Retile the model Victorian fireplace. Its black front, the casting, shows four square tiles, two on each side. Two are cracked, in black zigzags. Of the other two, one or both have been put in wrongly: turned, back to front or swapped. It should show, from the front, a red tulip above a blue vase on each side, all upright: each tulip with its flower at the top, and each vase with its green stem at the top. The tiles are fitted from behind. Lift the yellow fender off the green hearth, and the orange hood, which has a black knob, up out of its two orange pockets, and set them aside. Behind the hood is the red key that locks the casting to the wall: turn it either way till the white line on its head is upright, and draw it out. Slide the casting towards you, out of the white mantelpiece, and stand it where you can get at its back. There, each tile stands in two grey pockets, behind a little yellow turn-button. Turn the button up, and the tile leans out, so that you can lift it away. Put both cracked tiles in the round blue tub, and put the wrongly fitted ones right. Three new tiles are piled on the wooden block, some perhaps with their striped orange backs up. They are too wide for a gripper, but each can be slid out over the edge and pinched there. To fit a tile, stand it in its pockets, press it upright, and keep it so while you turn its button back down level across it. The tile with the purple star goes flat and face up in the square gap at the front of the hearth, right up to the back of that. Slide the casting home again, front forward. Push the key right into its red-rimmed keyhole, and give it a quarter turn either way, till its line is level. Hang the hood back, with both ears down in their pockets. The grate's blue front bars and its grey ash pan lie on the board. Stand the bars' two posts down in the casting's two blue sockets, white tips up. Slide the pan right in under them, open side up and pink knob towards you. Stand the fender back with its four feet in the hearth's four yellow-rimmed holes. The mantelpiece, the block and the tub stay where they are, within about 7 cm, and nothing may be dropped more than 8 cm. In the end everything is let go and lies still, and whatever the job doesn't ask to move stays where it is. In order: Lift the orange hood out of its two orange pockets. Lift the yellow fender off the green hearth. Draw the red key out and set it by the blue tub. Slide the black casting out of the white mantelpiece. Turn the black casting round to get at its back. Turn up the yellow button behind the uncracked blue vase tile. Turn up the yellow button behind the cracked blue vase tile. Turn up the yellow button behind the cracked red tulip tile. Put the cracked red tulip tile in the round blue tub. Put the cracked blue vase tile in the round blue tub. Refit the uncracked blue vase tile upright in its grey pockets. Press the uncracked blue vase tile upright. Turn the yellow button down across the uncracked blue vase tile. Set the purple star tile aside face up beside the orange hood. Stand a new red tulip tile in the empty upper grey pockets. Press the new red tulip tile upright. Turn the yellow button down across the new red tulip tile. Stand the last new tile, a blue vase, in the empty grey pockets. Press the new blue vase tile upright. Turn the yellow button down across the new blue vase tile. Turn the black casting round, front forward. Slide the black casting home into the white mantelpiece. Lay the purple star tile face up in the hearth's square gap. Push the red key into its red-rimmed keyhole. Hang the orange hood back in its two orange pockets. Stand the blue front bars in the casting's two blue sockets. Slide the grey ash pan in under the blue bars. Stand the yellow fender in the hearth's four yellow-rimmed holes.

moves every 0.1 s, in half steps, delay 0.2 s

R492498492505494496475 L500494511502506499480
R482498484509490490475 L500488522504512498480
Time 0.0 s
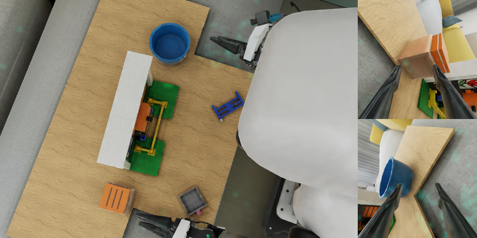C580 R526728342418530548549581532041e591691303 L480723237408524531492411546041e556692215

R478498479511488489487 L500486526504514498489
R476496480511486491500 L500486526504514498500
R479496481511486489500 L500486526504514498500
R479496481511488489500 L500486526503514501500
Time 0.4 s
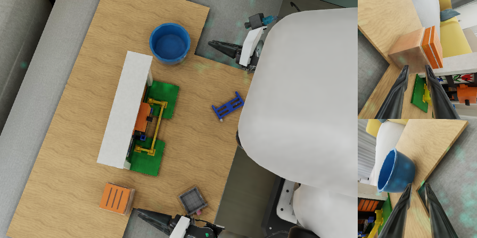C580 R523728339417533545552575541017e591691303 L480721241411524539495410544022e555692214

R476496480511488491500e497500519 L500486526503514501500e489498485
R476496480511486491500e496500521 L500484526504516498500e487498484
R479496481513486490500 L500484526504516498500
R478496479511488489500 L501486528504514498500
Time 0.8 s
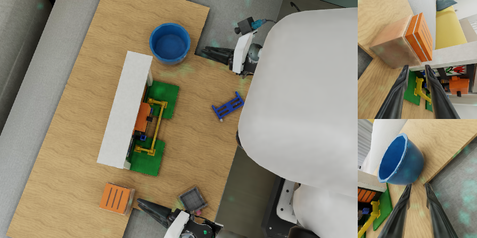C580 R519728335416536541553568550017e590692305 L481719245415524547498409542022e554692213

R478496479511488489500 L501486528504512498500
R479496481511488491500 L500486526504512500500
R479498481509488492500 L502488525503512501500
R476498480511488491500 L503488527502512499500
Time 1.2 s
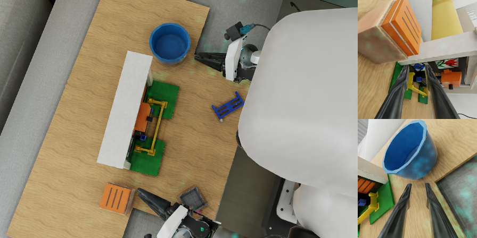C580 R515727331416540536554558561017e588692307 L481716252421524557501408540022e552692212

R476498480511488489500 L504490529502510499500
R479498481509488490500 L503490527502510499500
R481498480511488491500 L505490528502510499500
R478498479511488491500 L505490528503508501500
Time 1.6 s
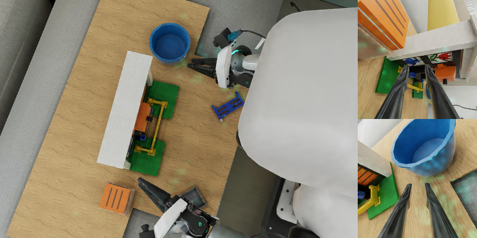C580 R510727326416544531552549570017e585693308 L482714257426523563504408538022e551693213

R478498479509488492500 L506492530502506499500
R481500482511488489500 L505492528502506499500
R481500482511488489500 L506492530503506501500
R479500481511488491500 L506494530502506499500
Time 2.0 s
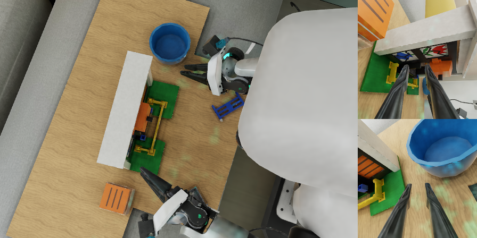C580 R506727322417548528548540578017e582693309 L483712263429523567505407537022e550693215

R478502479511488491500 L508496529
R481500480509490490500 L507496527502504499500
R481500480509490490500 L507496527e490500502
R478500479509488492500 L507498527500504500500e490500502
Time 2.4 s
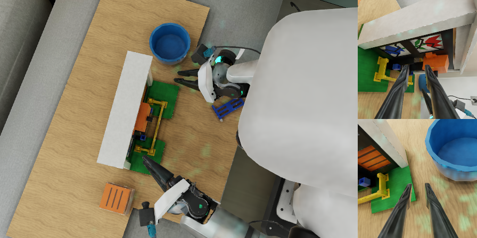C580 R502727318418552525544529585017e578693310 L484711268432522570506407535022e549694217

R478502479509488492500 L507498527
R481500480509490492500 L507498527500504500500
R488500488506494493500 L505500517
R488500488504496494500e488502488 L504500514
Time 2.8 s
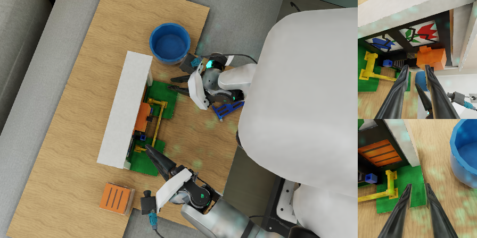C580 R498727314420556522539520590017e574693310 L486710274434522572507407535022e548694219

R487502486506494493500e485500485 L506498519500502500500
R485500485507492495500 L507498521e488500498
R488502488507494495500 L505498517e486500497
R488502488504494494500 L504500516500504500500
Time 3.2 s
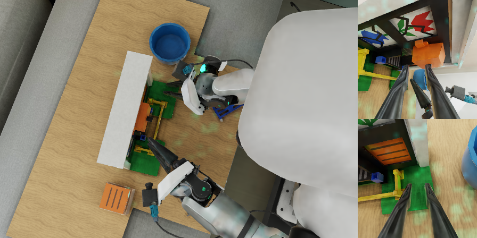C580 R496728311422559521536515592017e571693309 L487710277435521573508406534022e548694220

R489500489504494494500 L504500514
R492498491505496496500 L503498512
R492500492503496497500 L503498512
R492502492503496497500 L505500511
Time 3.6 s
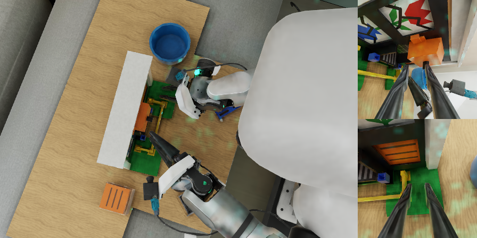C580 R493728309423561520532510594017e568693308 L488710281436521574508406534022e546694221

R492502491504496498500 L504500509
R492500492504496498500 L502500510e487500495
R493500494503496497500 L502500510500502500500e484500494
R495500493 L502500506
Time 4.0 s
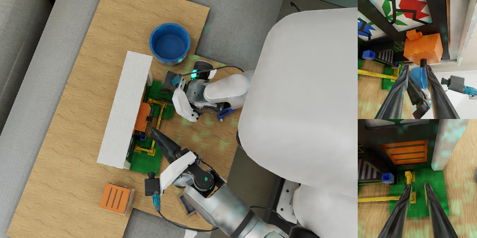C580 R492728307424562519530507595017e566692308 L488709283436521574508406533022e546694222

R495500493503498497500 L502500506
R496500495 L500500506
R496500495502498499500 L501500508
R496502495502498499500 L503500507
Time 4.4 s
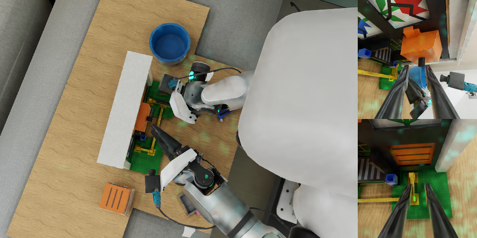C580 R491728306425563519528505596017e565692308 L489709284436521574508406533022e544694221

R495500493503498497500 L502500506
R493498494 L502500506500502500500e487498495
R494500496502496499500 L501500508e487498495
R496500495 L500500506
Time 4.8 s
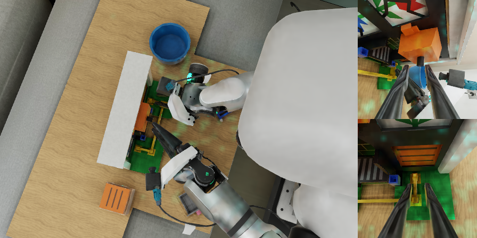C580 R490728305426564519527503596017e563692308 L489709285437521574508406533022e544694222

R496500495501498497500 L502500506
R496500495503498497500 L502500506
R496500495 L502500504
hold
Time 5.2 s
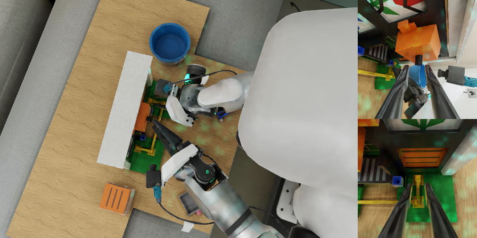C580 R490728304426565518525502597017e562692307 L489709286437521575509406533022e543694221

hold
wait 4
R500504500 L497500503
R499508503 L496500506501502497500
R498508501 L496502506
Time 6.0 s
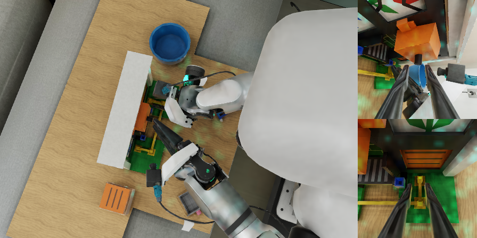C580 R489729304427565519525500597017e562691307 L489709287437521575509406533022e543694222

R498506501 L496502506
R498504501 L495500504
R499504503 L495500504
R500504500 L497500503
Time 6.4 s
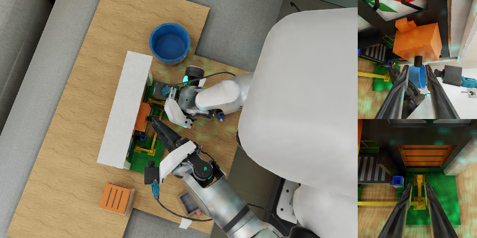C580 R489730304427565519525500597017e561691307 L489709288438522575508406533022e542694223

R500504500 L497500503e485498495
R498504501 L497500503e484498494
R498506501 L496502502
R498506501 L496502502
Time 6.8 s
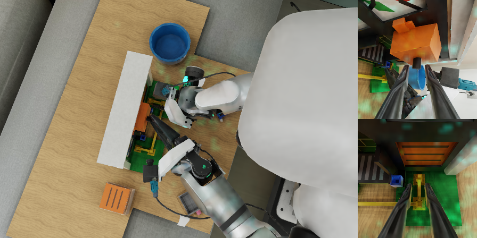C580 R489731304427565519525500597017e561691306 L488709289438521575508406532022e540694223

R498504501 L495502504
R496504502 L495502504
R496504502 L497500503
R498504501 L497500503
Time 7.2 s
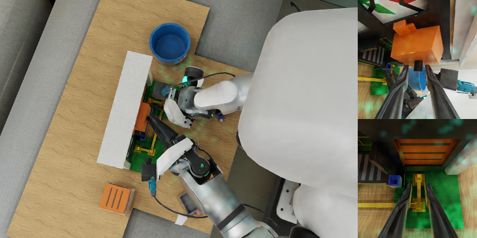C580 R489732304427565519525500597017e560691306 L487710289438522575508406533022e539693224

hold
hold
hold
hold
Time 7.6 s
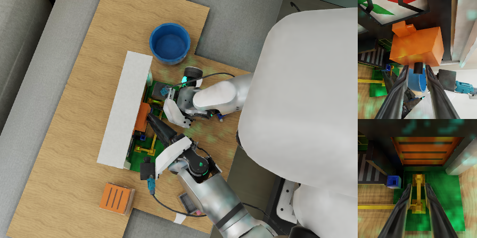C580 R488733304427565519525500597017e559691306 L487710290438521575508406533022e538693224

R500500500500500500483 L500500500500500500478
R500500500500500500483 L500500500500500500478
R500500500500500500494 L500500500500500500490
L500500500500500500490
L500500500500500500490
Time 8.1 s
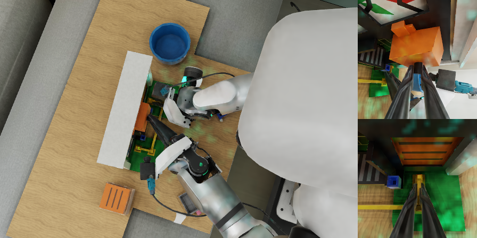C580 R488733304427565519525500597003e560691306 L487710290438521575508406533010e538693224

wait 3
R500488500 L500490500
R500476500 L500480500
R503474503501498502497 L510482498
R509476505502496504497 L519490494
R511476506 L525496492
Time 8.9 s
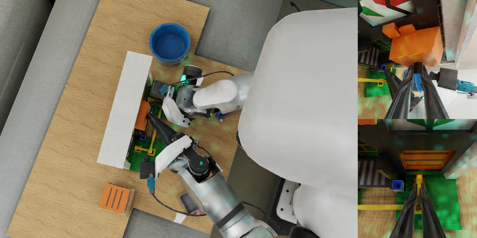C580 R488729304426565518524501597003e560691307 L487707290438521576508406533010e539693224

R511476506503496501497 L527496491
R509476507503496503497 L519488490
R509478507502496504497 L514482487
R511476506502496504497 L510478487
